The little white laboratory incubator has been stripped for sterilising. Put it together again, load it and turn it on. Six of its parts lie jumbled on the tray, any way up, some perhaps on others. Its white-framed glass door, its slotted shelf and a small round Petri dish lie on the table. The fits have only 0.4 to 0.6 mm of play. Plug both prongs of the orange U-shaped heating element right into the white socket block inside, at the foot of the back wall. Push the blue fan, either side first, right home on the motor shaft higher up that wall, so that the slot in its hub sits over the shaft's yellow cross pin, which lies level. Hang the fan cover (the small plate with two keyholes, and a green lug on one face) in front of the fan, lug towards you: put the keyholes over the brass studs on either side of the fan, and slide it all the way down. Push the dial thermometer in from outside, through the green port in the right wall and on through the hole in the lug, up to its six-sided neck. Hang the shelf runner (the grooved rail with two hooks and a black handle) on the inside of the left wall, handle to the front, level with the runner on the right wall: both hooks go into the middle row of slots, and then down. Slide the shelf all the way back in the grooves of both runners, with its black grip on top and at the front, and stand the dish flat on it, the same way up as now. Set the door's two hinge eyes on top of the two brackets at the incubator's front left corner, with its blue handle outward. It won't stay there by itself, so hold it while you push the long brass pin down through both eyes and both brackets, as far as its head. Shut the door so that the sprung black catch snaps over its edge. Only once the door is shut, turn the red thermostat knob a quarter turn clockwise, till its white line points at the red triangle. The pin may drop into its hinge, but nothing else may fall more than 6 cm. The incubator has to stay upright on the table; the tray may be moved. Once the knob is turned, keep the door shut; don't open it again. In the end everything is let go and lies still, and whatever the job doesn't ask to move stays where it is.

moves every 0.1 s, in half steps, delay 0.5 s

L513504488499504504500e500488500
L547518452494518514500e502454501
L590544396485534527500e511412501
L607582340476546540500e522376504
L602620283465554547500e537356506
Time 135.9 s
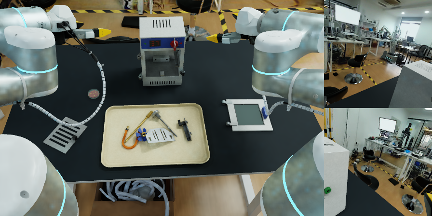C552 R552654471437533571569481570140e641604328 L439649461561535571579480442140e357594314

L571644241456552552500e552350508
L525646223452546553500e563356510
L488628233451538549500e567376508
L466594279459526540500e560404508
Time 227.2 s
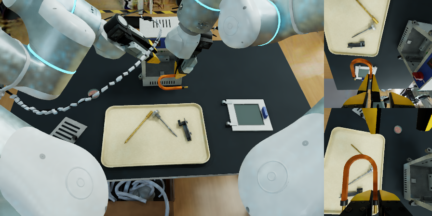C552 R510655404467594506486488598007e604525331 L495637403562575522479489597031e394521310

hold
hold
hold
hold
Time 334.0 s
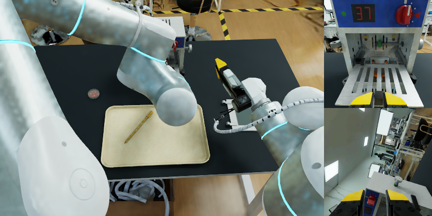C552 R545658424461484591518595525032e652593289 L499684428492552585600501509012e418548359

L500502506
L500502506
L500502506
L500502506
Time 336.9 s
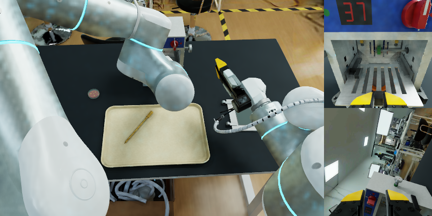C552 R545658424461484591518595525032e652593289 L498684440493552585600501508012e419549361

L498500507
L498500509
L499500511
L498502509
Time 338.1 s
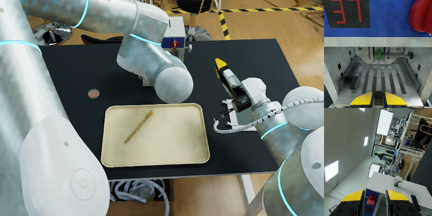C552 R545658424461484591518595525032e652593289 L498684446493552585600501508012e420550362

L500502506
L498500509
L498500507
hold
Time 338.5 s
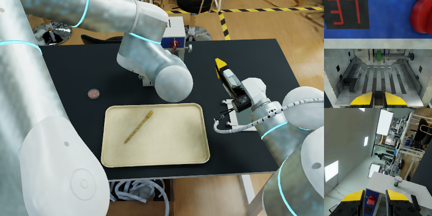C552 R545658424461484591518595525032e652593289 L498684447493552585600501508012e420550362

hold
hold
hold
L499502502
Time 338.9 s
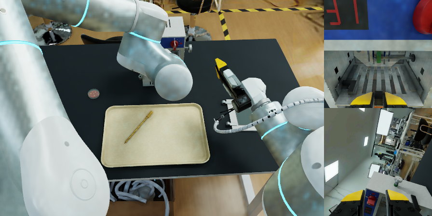C552 R545658424461484591518595525032e652593289 L498684449493552585600501508012e420551362

L499502504
L500500506
L500500506
L500500508
L500500508
L500500506
L499500504
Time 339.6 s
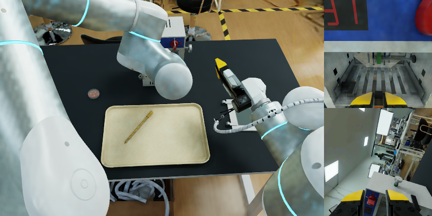C552 R545658424461484591518595525032e652593289 L498684449492552585600501508012e420551362

L499498502502500499490
L497498505
L499498502
L499498502
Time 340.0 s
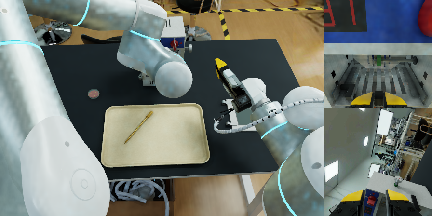C552 R545658424461484591518595525032e652593289 L498684451492552585600501509012e421551362

L499498502
L499498502
L499498502
L499498502
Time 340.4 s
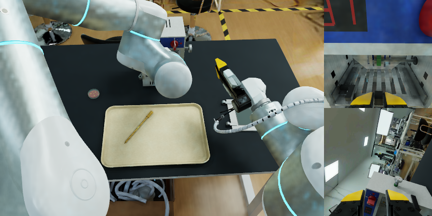C552 R545658424461484591518595525032e652593289 L498684451493552585600500508012e421551362

L499498502
L499498502
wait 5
L498500501
L500500500
L500500500500500500524
L500500500500500500524
L500500500500500500518
hold
hold
hold
hold
L502498491
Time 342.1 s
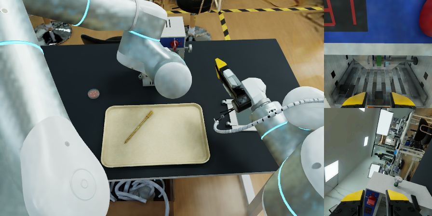C552 R545658424461484591518595525032e652593289 L497684451493551585600500508033e421551362

L502494483
L504492478
L505492480
L505492482
L506492484
L506492486
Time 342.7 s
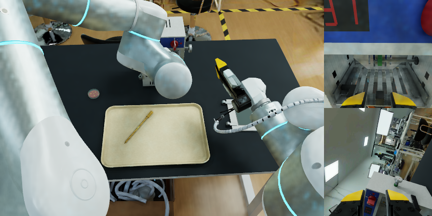C552 R545658424461484591518595525032e652593289 L497684450492551585600501509034e421551362

L505494488
L505496488
L505496488
L505496488
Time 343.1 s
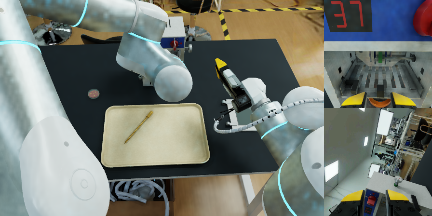C552 R545658424461484591518595525032e652593289 L497683447492551585600501509034e420550361

L503496489
L503496489
L505496488
L505496488
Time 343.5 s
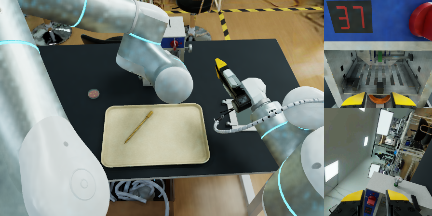C552 R545658424461484591518595525032e652593289 L497683445492551586600501509034e419549361

L505496488
L504496491
L504496491
L506496490
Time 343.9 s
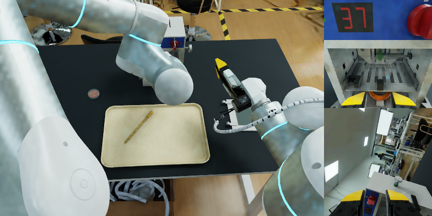C552 R545658424461484591518595525032e652593289 L497683444492551585600501509034e419549360

L505496488
L504496493
L503496495
L504496499
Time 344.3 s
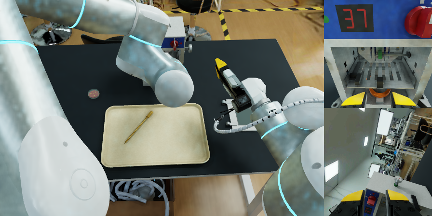C552 R545658424461484591518595525032e652593289 L498682442492551585600501509034e419548360

L503498497
L503498497
L503498497
hold
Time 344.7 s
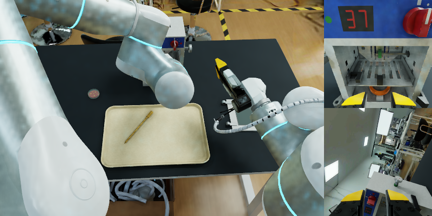C552 R545658424461484591518595525032e652593289 L498682440492551585600501508034e418548360

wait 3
L484512494501494502500e501502502
L438540480501484502500e499508504
L385576453501472504500e497512505
L330602427502464508500e496518507
L309604403505462509500e494520508
L304588392507464510500e494520508
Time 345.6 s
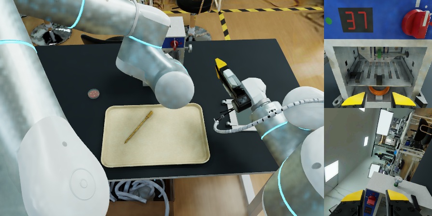C552 R545658424461484591518595525032e652593289 L498682440493551585600500508034e418548360

L324566395509470510500e496518507
L359544410508478508500e497514505
L412526437504488505500e499510504
L464514468e499504502
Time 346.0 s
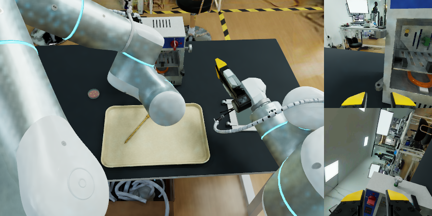C552 R545658424461484591518595525032e652593289 L473693433472547584595499532034e417550361

L492506492
hold
hold
hold
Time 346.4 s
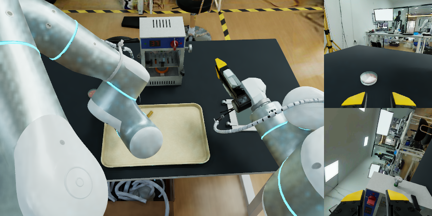C552 R545658424461484591518595525032e652593289 L441703417453538579586499551034e417553362

L493504510501500502525
L487506520501500502525
L487506520500500500514
L483506521
L479506522
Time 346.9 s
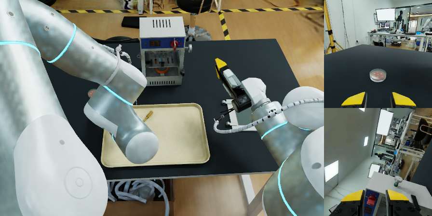C552 R545658424461484591518595525032e652593289 L439704415452539579585500552034e416554362

L481502522
L481504522
L482506524
L483504521
